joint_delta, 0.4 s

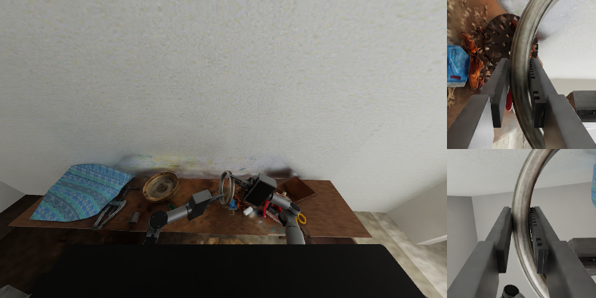R joints 110 -114 -53 -64 74 96 -9, 497 -34 285, 31 90 30, -6 33 -94, 13. L joints -70 -118 109 -115 -28 59 -17, 489 17 141, 53 -78 -32, 6 -35 94, 14. Torso joints 400. Base. Camera 139 1 753, 77 0 -64, 0 -100 0

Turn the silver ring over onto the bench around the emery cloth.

R501500500500503501498533 L501502499502503502501486 B500500500
